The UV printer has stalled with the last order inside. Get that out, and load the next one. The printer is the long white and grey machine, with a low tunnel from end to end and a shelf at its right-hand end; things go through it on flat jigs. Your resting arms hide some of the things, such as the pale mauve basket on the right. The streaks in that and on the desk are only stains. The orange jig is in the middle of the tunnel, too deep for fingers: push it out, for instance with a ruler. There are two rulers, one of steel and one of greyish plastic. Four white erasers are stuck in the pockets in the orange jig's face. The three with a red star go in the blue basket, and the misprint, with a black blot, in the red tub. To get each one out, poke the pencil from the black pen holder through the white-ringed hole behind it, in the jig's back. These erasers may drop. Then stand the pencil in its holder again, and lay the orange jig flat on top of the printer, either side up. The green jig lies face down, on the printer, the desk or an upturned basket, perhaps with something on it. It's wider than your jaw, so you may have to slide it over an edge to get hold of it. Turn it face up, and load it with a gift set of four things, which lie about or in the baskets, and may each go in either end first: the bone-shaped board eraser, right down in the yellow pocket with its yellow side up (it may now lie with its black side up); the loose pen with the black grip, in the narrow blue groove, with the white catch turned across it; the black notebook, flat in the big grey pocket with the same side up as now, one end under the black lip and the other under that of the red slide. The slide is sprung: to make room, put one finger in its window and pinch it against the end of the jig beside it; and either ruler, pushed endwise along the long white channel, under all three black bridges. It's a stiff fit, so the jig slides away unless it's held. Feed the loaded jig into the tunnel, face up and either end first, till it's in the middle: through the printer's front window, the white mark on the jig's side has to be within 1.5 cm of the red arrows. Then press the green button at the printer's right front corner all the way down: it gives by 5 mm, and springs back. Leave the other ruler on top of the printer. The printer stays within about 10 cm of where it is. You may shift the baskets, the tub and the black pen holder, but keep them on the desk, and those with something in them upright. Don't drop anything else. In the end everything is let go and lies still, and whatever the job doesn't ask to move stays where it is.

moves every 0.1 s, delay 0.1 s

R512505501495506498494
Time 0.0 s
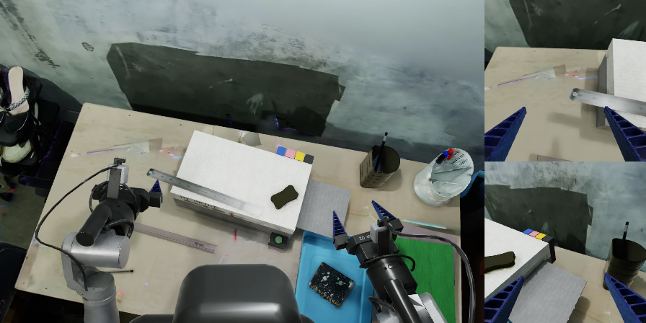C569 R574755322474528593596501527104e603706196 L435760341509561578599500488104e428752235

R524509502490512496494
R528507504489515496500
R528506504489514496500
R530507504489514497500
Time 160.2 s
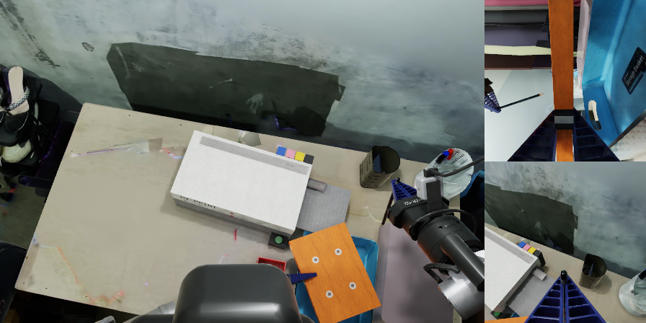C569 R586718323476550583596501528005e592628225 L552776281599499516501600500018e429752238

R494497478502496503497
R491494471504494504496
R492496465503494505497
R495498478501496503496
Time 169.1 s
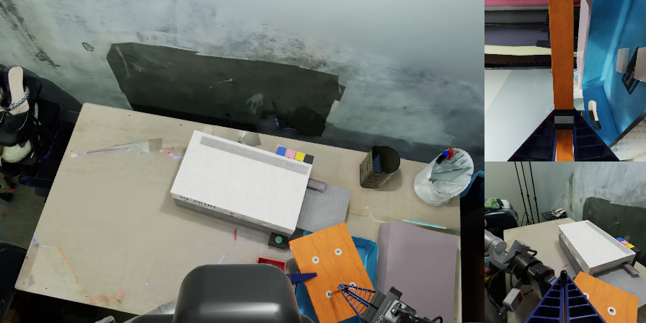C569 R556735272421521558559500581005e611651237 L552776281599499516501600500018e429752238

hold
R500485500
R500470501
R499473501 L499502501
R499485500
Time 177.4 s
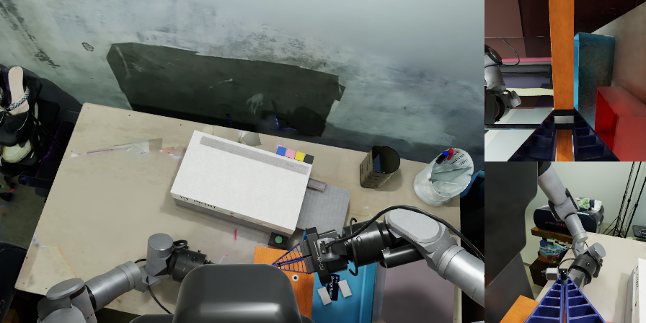C569 R519734280404518477476500597005e617680251 L519781273595500470500600501018e412741257

R501508500
R501505501
R501505501
R500506500
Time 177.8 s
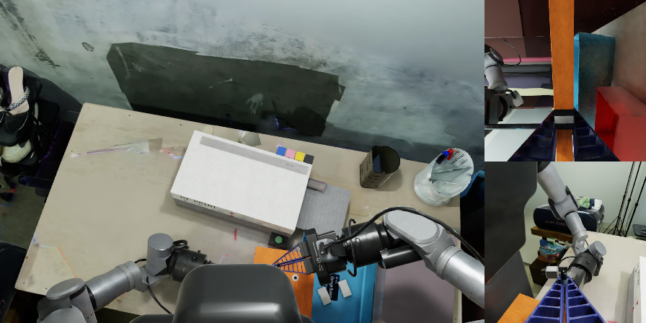C569 R519736280404518477476500597005e617682251 L519781273595500470500600501018e412741257

R500508500
R501505500
R501505501
R501507501
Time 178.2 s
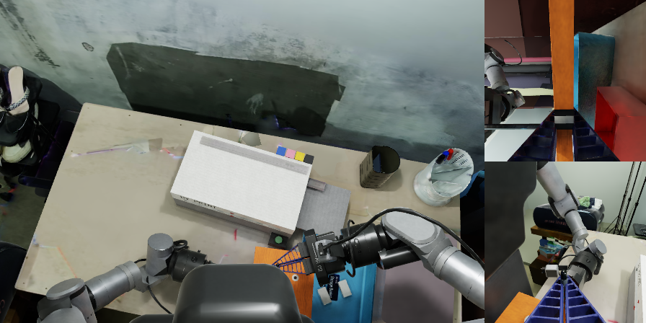C569 R519739280404518477476500597005e617684251 L519781273595500470500600501018e412741257

R500508500
R500505500
R501502500
hold
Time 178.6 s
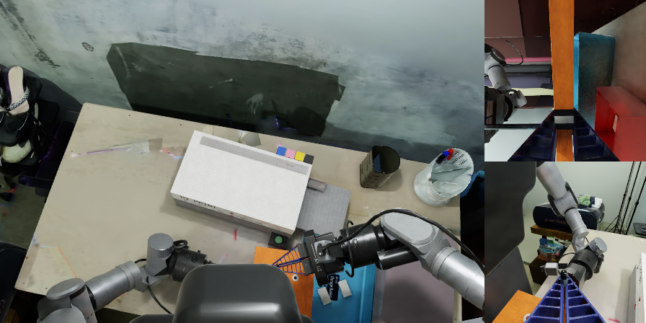C569 R519740280404518477476500597005e617684252 L519781273595500470500600501018e412741257

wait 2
R501481500
R501460500
R509454511
R520461520
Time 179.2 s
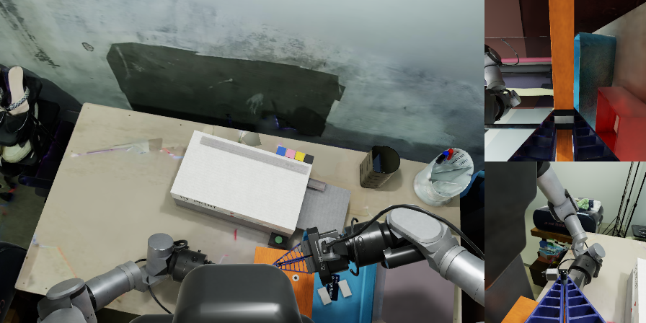C569 R520731281404518477477501597005e617678250 L519781273595500470501600501018e412741257

R515479517
R505494507
R500499501
hold
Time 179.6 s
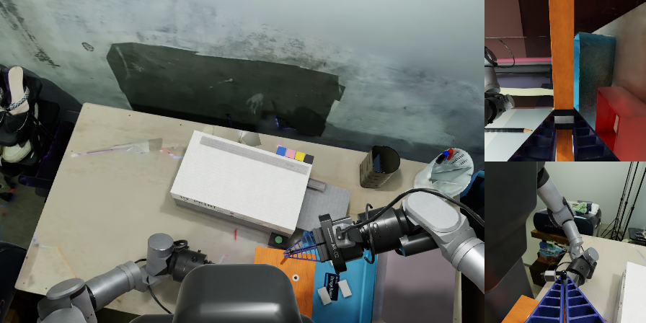C569 R525723285404518477477500597005e617672249 L519781273595500470500600501018e412741257

R509498513499504499497
R518498525498509498497
R522498530498511497497
R522498529498511497497
R523498530498511497497
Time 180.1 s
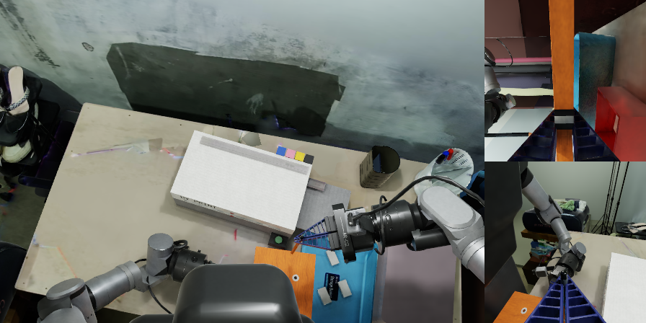C569 R532722294403520488488502599005e616670249 L519781273595500470500600501018e412741257

R523499529498511497497
R523498529498512497497 L495494500503496498490
R524498529498512497497 L490488501505491496490
R524498529498512498497 L488485500506490495490
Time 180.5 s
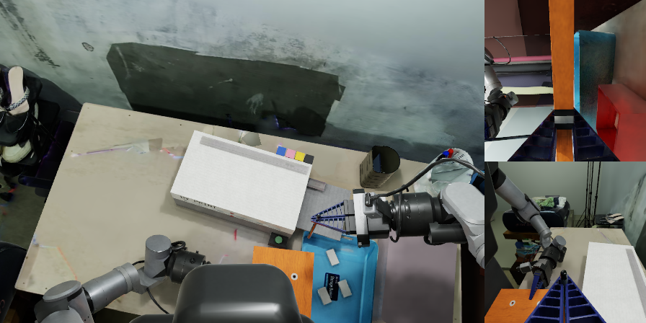C569 R541722306403524503504506600005e616668247 L518780274596500474502600504018e410741255

R524498529498512498497 L489483502506489495490
R524498529498512497497 L488484504505488496490
R524497529498512497497 L488484504504488496490
R524496529499512498497 L487484507504488497490
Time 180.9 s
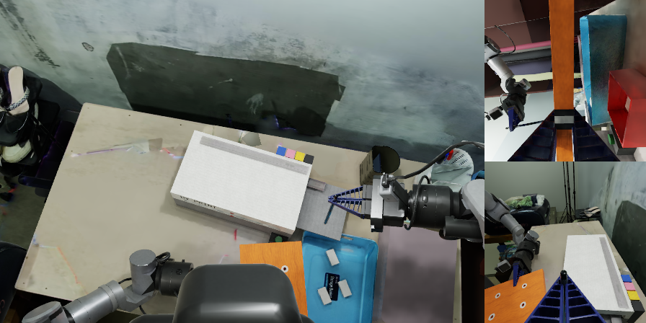C569 R551721317406528518521508597005e616666247 L513774275599495490506599513018e402740244

R524497529499512498497 L487485509503488497490
R524497528498512498497 L487485510503488497490
R524496528499512498497 L487486513502487498490
R525496529499512498497 L486487516501486498490
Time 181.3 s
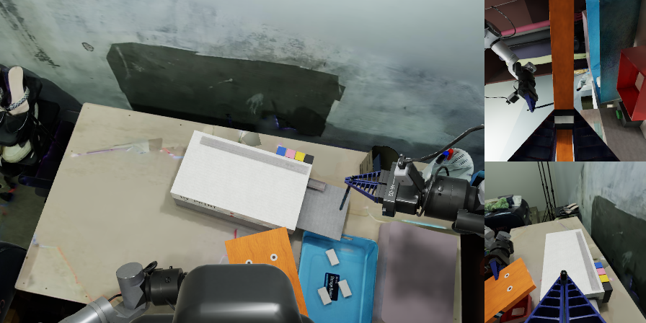C569 R563720330412531535540510591005e616666247 L507769280599492510506598519018e398739232

R525497528499512498497 L486487516501487498490
R524498528500512498497 L486488518499487499490
R524499528500512499497 L486488521498487499490
R523499528499512500497 L486489521499487498490
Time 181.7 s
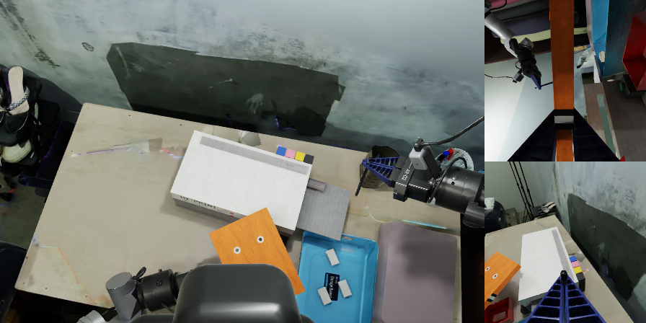C569 R572720339419534547553510584005e616666247 L502765287596491526504598519018e397738224

R523499529500512500497 L487490522499487498490e508502478
R523500529501511500497 L488491522497487499490
R523501528500511500497 L487491522497487499490
R523502528500512501497 L487492522498487498490
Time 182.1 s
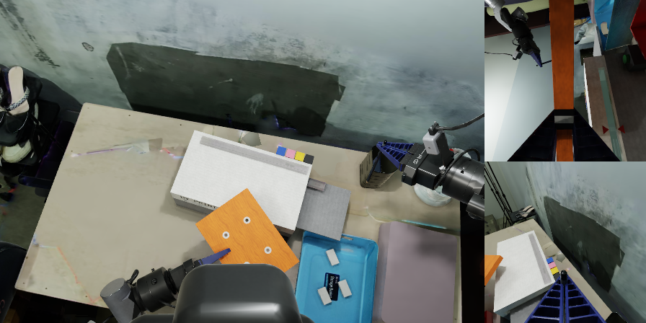C569 R584720352429535562568511572005e616670249 L496762297588492546501599516018e400738216

R523503529501512501497e501517505 L488494522498487498490
R523505528501511502497e501519506 L488495522497487499490
R524503528502512502497 L489496521497487499490
R524504529501512501497 L489496521497487499490e522507484
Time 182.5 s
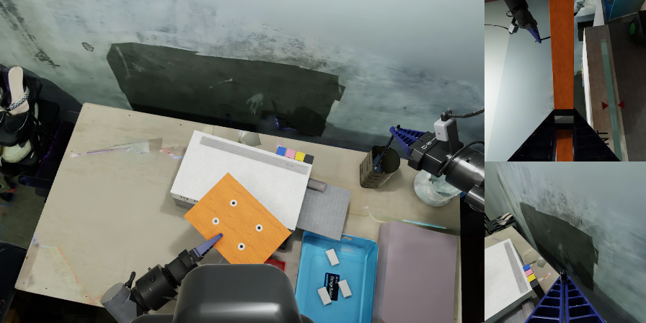C569 R592722362439533572578511562005e616675251 L491761305579493560499599512018e404739210

R522505528501511502497 L489498521497487499490e524507485
R513502517501507501497 L487499525497484498490
R504500505 L486502528496482498490
L485503530496481498490
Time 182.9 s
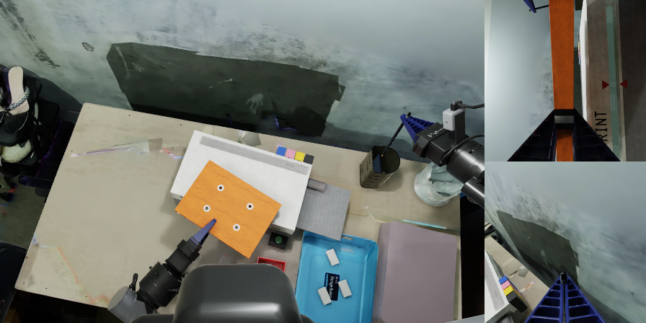C569 R600724370448531579585512552005e616679254 L487762315565496576499600506018e415742204

L484505530496480498490
L490515518497488498490
L496525507499495499490
L498518502500498500520
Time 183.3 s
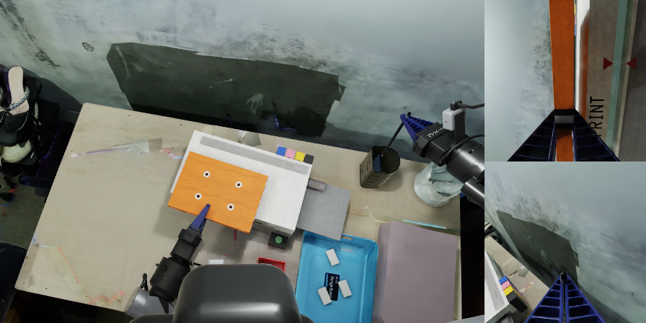C569 R599724370448531579585511552005e616679254 L482768325547499588500600501018e430746202

L500505501500500500520
L499499501500500500516
hold
hold
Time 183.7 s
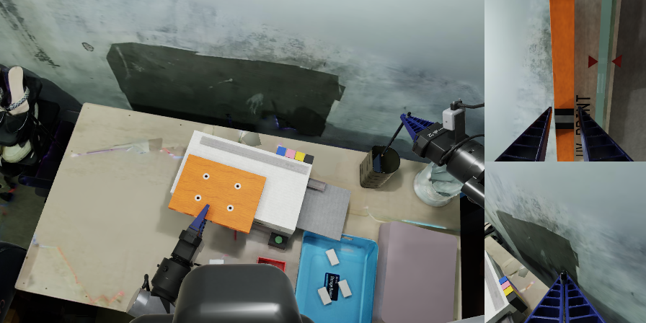C569 R599723370448531579585511551005e616679254 L482769325547499588500600501036e431746202

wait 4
L495500490
L491500482
L491501480
L495500489
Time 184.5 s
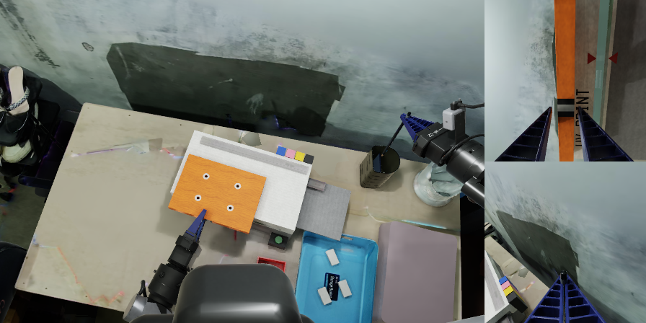C569 R599723370448531579585511551005e616679254 L480769320546499589501600501036e431744198

L496500491
L495499491
L495500490
L496500492
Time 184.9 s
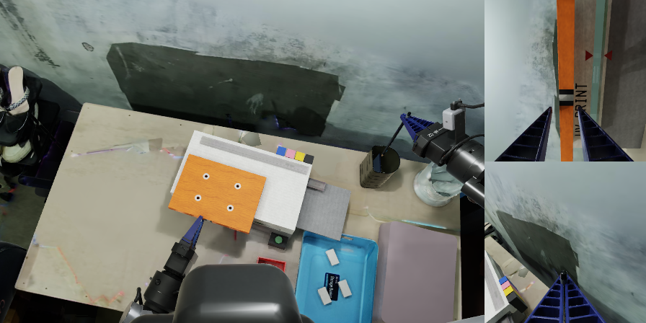C569 R599723370448531579585511551005e616679254 L478769316546499589501600501036e430742195

L497500493
L497500494
L497500494
L497500494
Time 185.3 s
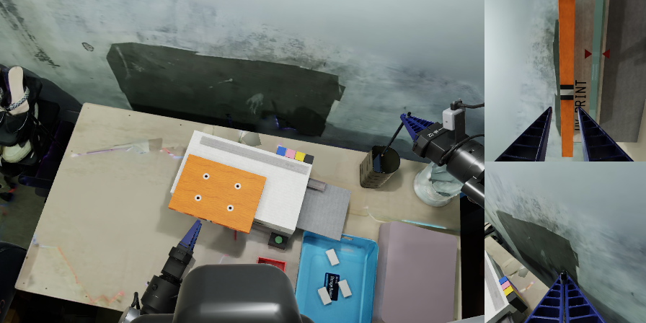C569 R599723370448531579585511551005e616679254 L477769314546499589501600501036e429741193

L498500495
L499500497
hold
hold
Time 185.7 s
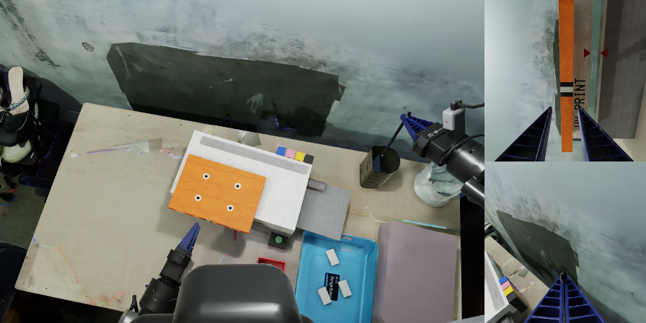C569 R599723370448531579585511551005e616679254 L476769313546499589501600501036e429740192

hold
R502504499 L507500500500500500483
R503508498 L513500501500500500483
R502522499499500501497 L516500501500501500471
R500533500497499501497 L513501501500501500480
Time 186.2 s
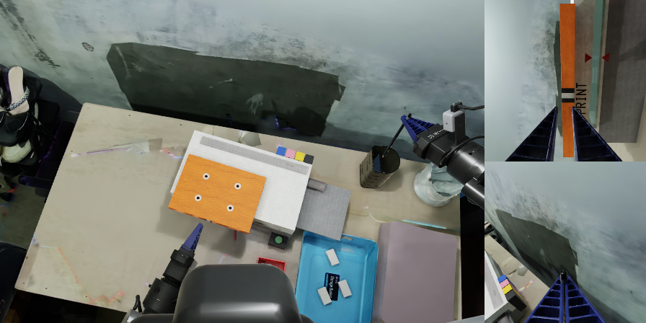C569 R600726370448531579585511551005e616680254 L479768313546499589500600501015e431740192

R500538499496499501497 L512501501500500500492
R501536501497500500497 L510502508
R501537501496500500497 L508502515
R500537500496500501497 L507501518e497510517
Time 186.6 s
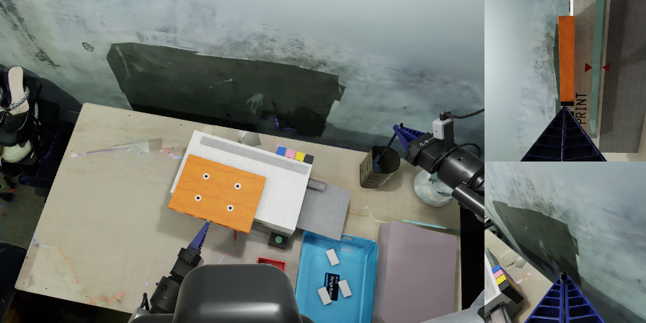C569 R600740370447535577584515552005e614689258 L483769315546499589500600502000e433742194

R501536501496500501497 L507500519e497510517
R500538501496499500497 L509501519
R501534501496500500497 L508501518
R501526500 L501498497
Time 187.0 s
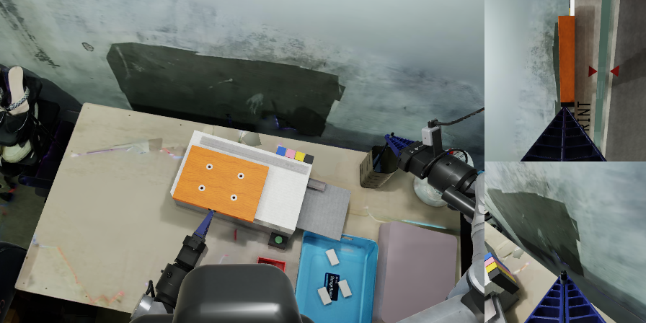C569 R600757370446539574584519551005e610698265 L486768323547498588500600502000e433745199

R501520500 L494496476
R500511500500499500540 L495498479
R500505500500499500540 L499499493
R501500501500500499540
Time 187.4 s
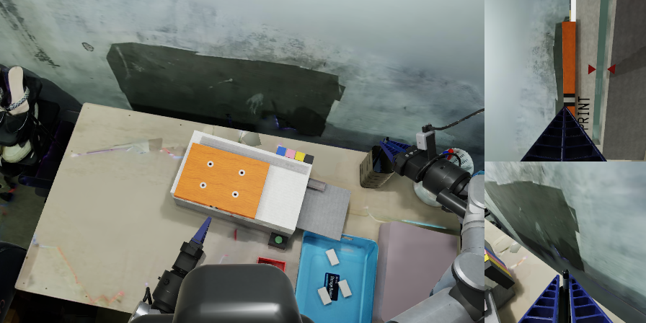C569 R600761370445539574584520551024e607702267 L484768317546499589500600501000e432743196

R499502499500500499526
R499502499500500500513
R500502499
hold
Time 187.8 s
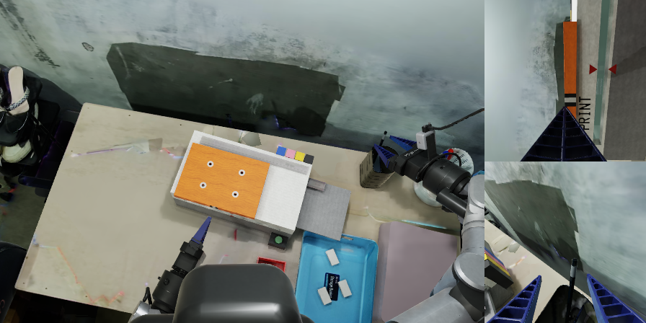C569 R600762370446540574584519551060e607702267 L484767317546499589500600501000e432743196

hold
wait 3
R507490491
R513481484
R515480483
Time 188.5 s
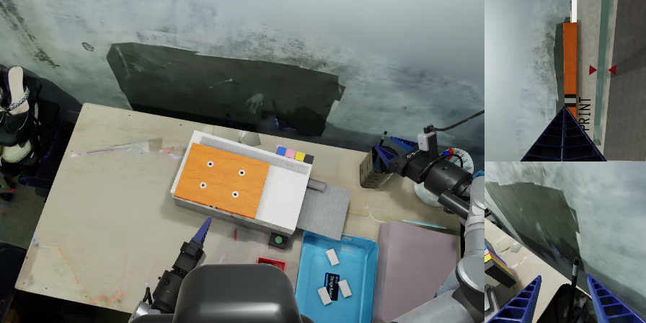C569 R603757367446539575584519551060e609700265 L484767317547499588500600501000e432743196

R505490490
R505492492
R506490492
R508489492
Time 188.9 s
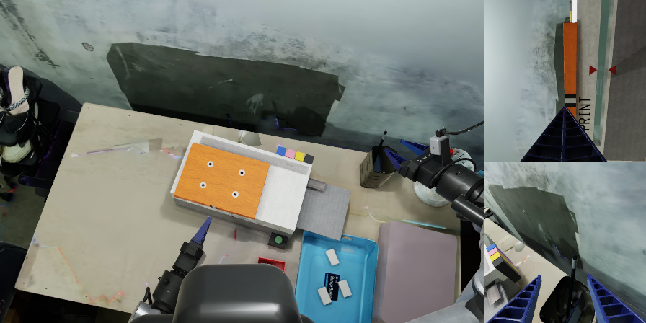C569 R605754363446539574584519551060e612695260 L484767317547499588500600501000e432743196

R505492493
R504494494
R503495495
R503496495
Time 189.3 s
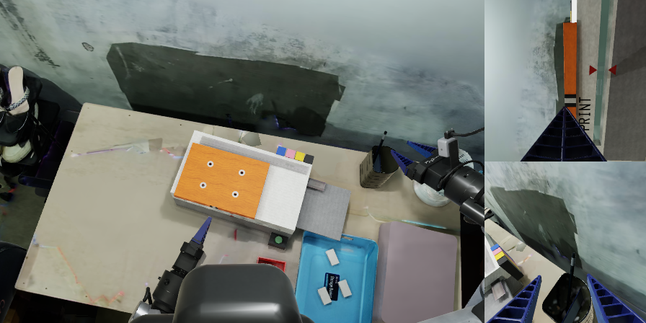C569 R607750361446539574584519551060e614692257 L484767317547499588500600501000e432743196

R504496496
R503495496
R503495496
R502498498
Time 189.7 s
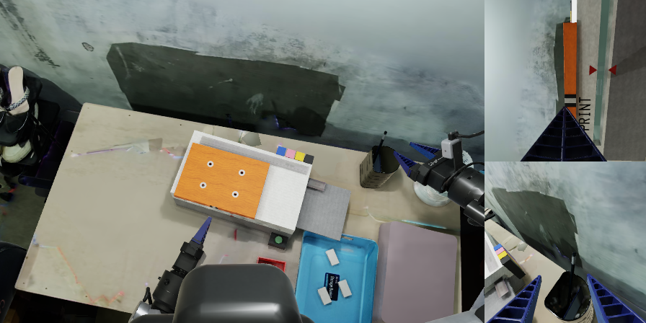C569 R608749359446539574584520551060e615691256 L484767317547499588500600501000e431743196

hold
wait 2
L501503499499508501500
L502507497498516501500
L501508497498520502500
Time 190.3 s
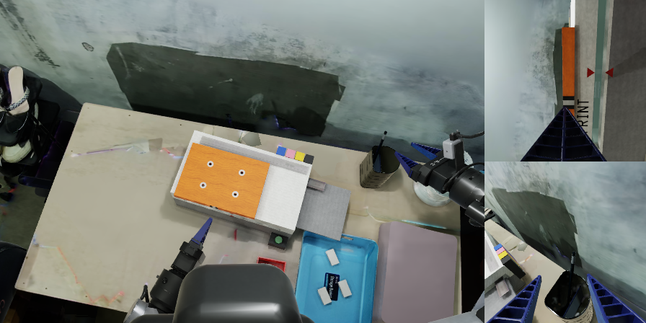C569 R608748359446539574584519551060e615690256 L484768317553500585500600500000e425743200

L503508496498520502500
L503508496498519503500
L505509496498519502500
L506509496497520502500
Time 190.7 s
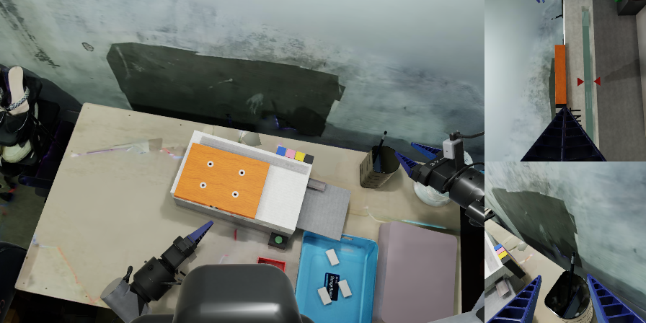C569 R608748359446539574584519551060e615690256 L486772314577504563497600497000e402740217

L507510496497519503500e478491539
L510509496498519504500e486492538
L512510495498519504500
L516510495498519506500
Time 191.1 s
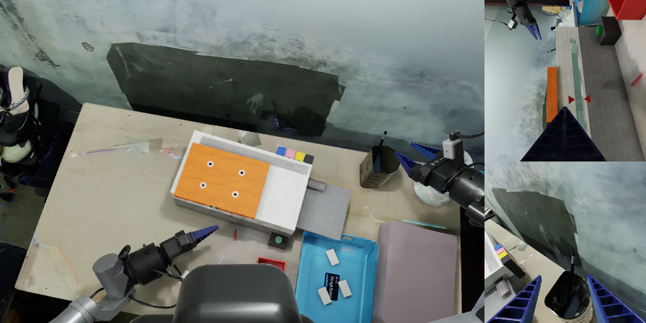C569 R608748359446539574584519551060e615690256 L489775312590509542493600495000e395736232

L520510494497518507500
L527508494496516508500
L532509493496515510500
L523505495498510507500
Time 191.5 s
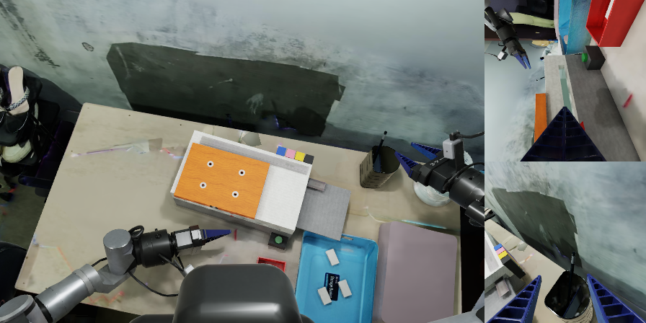C569 R608748359446539574584519551060e615690256 L499779309596521518480598493000e393731250

L524503496499506507500
L530507495497505510500
L537503493498506510500
L536504494499500512500
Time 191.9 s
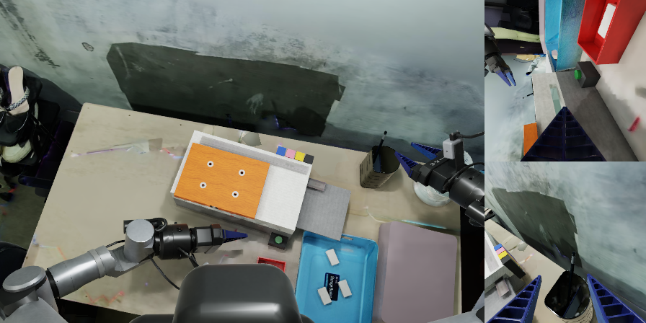C569 R608748359446539574584519551060e615690256 L510781307594534508467594491000e397726265

L536504493499495513500
L526501492500497509500
L522502493501495508500
L520505497501491509500
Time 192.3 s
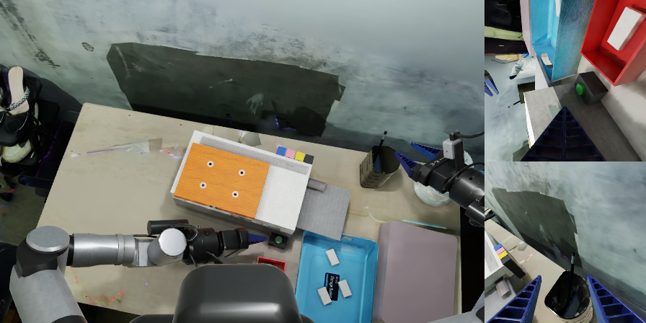C569 R608748359446539574584519551060e615690256 L522783306587548515454588488000e406715282

L522502492501494508500
L513507498500497506500
L508508502500499503500
L503509506
